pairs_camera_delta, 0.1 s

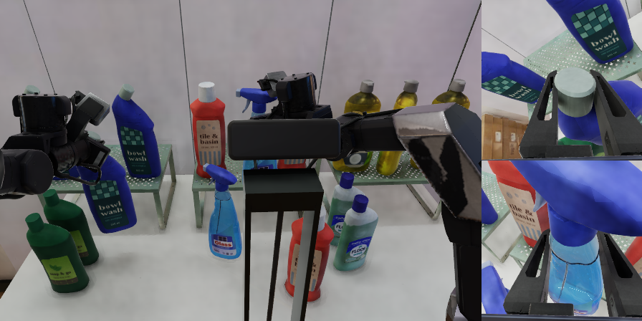R 41 -89 730, -42 -24 87, 90 -25 37, 40. L -302 -44 675, -2 -24 97, 83 53 15, 30. Camera 692, 0 -83 -56

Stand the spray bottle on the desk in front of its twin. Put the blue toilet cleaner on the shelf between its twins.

R: position x=+4 y=+2 z=-29 rotation rx=+2.8 ry=-3.5 rz=+1.0 grip=-40 | L: position x=-13 y=-52 z=-11 rotation rx=+3.9 ry=-0.3 rz=-0.4 grip=-30
